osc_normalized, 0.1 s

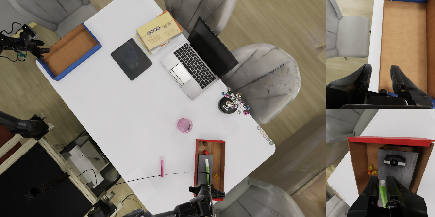R 511 -520 87, 31 -19 -93, -68 63 -36, 11. L 317 572 89, 44 1 -90, 0 -100 -1, 32. Camera 533 -142 1063, 6 7 -100, 77 -64 0

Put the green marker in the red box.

[-0.003, 0.004, -0.024, 0.000, 0.000, 0.005, 0.79, 0.000, 0.000, 0.000, 0.000, 0.000, 0.000, 0.28]
